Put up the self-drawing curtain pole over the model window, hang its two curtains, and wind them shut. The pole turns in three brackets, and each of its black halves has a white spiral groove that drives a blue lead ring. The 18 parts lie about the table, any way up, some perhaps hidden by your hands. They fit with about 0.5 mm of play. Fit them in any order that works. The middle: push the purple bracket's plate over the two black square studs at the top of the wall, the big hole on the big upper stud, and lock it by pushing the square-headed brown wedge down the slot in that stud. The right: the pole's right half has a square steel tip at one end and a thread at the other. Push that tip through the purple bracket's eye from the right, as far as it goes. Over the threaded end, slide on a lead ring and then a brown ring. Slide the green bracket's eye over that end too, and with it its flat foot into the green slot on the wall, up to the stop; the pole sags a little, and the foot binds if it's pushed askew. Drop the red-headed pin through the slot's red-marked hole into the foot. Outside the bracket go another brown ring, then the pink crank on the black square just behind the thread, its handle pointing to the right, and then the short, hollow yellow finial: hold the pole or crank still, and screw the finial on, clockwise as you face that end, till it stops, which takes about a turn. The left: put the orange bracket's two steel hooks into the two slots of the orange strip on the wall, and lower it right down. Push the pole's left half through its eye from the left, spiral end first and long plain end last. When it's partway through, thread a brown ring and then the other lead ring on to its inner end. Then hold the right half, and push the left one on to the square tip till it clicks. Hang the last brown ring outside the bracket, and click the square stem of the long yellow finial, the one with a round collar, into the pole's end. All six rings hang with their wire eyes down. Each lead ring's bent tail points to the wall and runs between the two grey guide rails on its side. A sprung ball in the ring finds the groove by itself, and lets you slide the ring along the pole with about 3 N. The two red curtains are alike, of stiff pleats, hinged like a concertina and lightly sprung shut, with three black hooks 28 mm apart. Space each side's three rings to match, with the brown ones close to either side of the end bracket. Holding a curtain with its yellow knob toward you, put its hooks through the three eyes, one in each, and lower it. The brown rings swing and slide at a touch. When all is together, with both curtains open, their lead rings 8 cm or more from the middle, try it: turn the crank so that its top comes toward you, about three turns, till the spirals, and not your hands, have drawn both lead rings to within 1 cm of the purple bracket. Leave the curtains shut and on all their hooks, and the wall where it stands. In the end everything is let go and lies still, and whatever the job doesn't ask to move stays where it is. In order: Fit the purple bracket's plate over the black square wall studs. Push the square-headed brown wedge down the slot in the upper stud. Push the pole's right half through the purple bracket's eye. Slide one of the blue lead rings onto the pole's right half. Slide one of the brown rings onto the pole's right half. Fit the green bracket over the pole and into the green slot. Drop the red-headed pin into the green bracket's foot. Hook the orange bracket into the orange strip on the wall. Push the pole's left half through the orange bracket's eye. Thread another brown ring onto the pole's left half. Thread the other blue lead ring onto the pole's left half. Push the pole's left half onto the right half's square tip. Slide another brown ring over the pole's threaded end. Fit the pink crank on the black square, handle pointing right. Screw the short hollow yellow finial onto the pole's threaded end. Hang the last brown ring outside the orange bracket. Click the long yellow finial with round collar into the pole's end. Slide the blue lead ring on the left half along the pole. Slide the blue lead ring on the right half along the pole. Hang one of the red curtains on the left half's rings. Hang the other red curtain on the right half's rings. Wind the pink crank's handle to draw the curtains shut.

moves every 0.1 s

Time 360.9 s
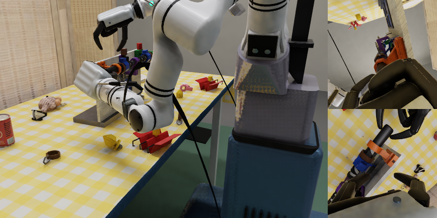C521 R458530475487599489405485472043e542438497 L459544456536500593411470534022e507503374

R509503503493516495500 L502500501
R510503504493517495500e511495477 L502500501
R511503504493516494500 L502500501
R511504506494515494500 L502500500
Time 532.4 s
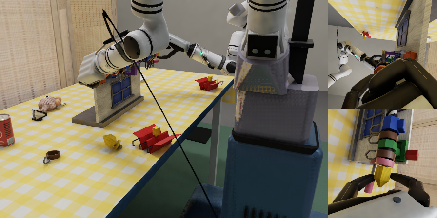C521 R492544538422558477439421508026e583510557 L460544461539527588408510538022e495467376

R501500500493500483490 L501500500505499510490
R501500500493500483490 L500501500505500510490
R500500500493499483490 L500501500505500509490
R500500500493499483490 L500500500505500509490
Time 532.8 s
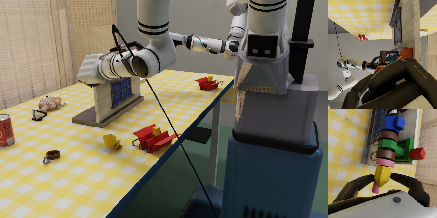C521 R492544538438573470422439515026e583496566 L460544461535527590408494538022e496476375

R500499500493500484490e504466514 L501500500505499510490
R500499500494500484490e504466511 L501500500504499510490
R501500500493500483490 L500500500504500509490
R501500500493500483490 L500500500505500510490
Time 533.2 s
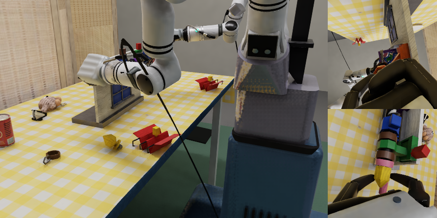C521 R492544538456582463410461520025e582481570 L460544461531526591410478537022e498484374

R501500500494500483490 L501500500505500510490e509525497
R501500500494499483490 L501500500505500509490
R501500500493499483490 L501500500504500509490
R501500501494500483490 L501500500504500510490
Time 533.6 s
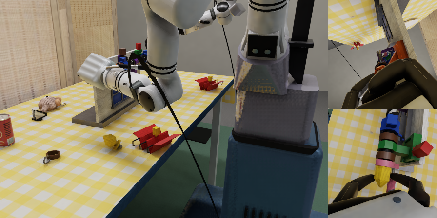C521 R492544538477586454404486522025e578463569 L460544461528525593414464536022e501494374

R501500501494500483490 L501500500505500510490
R501500501493500483490 L501500500505500510490
R501500501494500483490 L501500500505500510490
R501500501494500483490 L501500500505500510490
